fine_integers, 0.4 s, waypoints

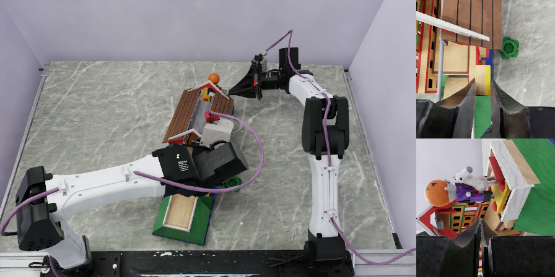R 511 -109 127, 14 96 -23, -4 -22 -97, 0. L 199 -26 214, 71 -19 -67, -25 -97 1, 16. Camera -189 9 974, 52 -4 -85, -2 -100 3
51100,-10862,12719,-17946,1329,-945,0,19889,-2641,21377,27574,-3498,12141,1586

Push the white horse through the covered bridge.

49441,-14788,13023,-18985,1531,-1771,0,18728,-2522,19653,27018,-3576,13158,0
